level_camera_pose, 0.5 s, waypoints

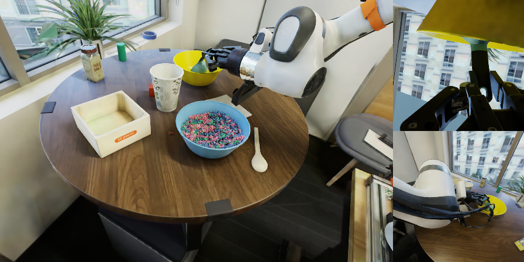R 64 279 667, -60 20 77, -75 18 -63, 22. Camera 392, 6 67 74, 100 -10 0
R516570417440520577425518437022

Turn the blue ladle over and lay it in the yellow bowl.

R517570416441519578424519438050
